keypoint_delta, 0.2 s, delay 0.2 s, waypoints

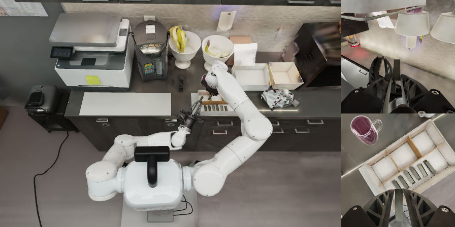R 264 997 679, 13 96 23, 85 0 -52, 12. L 186 1022 630, 47 -40 78, -86 0 51, 13. Camera 1167, 2 88 48, 100 -2 0

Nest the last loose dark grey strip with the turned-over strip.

R500500500504499498497499503 L516500499505500496496499502
